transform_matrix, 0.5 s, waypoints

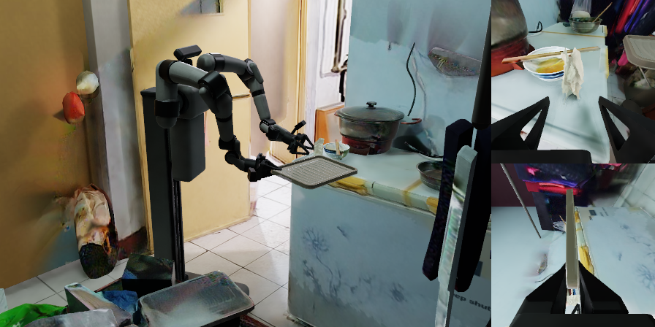R 410 -71 72, 99 13 -10, -10 -1 -99, 14. L 449 309 44, 92 -9 -38, -9 -100 0, 82. Camera 870 -1716 726, -32 88 -34, 94 34 0
right matrix: 0.126 -0.103 0.987 0.410 -0.992 -0.011 0.126 -0.071 -0.002 -0.995 -0.104 0.072; gripper: 0.014
left matrix: 0.377 -0.092 0.922 0.449 -0.033 -0.996 -0.086 0.309 0.926 0.002 -0.378 0.044; gripper: 0.082

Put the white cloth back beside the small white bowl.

right matrix: 0.128 -0.103 0.986 0.410 -0.992 -0.014 0.127 -0.071 0.000 -0.995 -0.104 0.073; gripper: 0.000
left matrix: 0.378 -0.088 0.921 0.481 -0.034 -0.996 -0.081 0.309 0.925 -0.001 -0.380 0.031; gripper: 0.065
